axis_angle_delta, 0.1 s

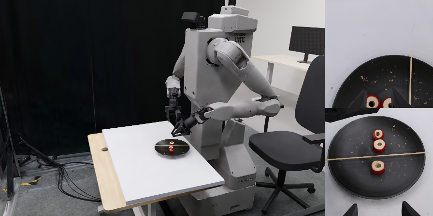R 284 74 132, 32 72 -61, 92 -40 0, 41. L 340 230 120, 83 -13 -55, -17 -99 -2, 23. Camera 872 1497 780, -32 -88 -34, -94 34 0

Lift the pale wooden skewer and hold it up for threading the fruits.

right position: -0.1 0.1 0.0; rotation: -0.11 -0.56 -0.82 0.3; gripper: 4.1
left position: -3.7 -0.6 -0.7; rotation: 0.18 0.79 -0.59 5.3; gripper: 2.4
